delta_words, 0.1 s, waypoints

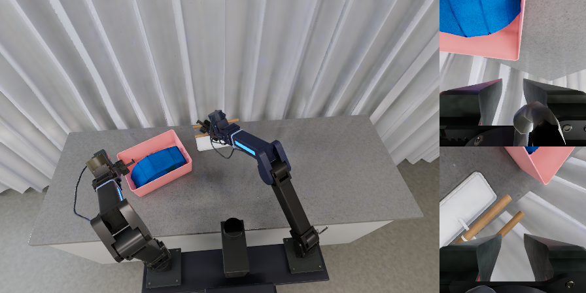R -82 893 701, -47 67 58, -75 -65 14, 30. L -434 841 462, -27 73 63, -85 13 -52, 26. Camera 1085, -1 83 56, 100 2 0

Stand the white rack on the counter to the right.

R right 14 away 5 tipnear 4 cw 4 tipleft 5 open 2 L cw 1
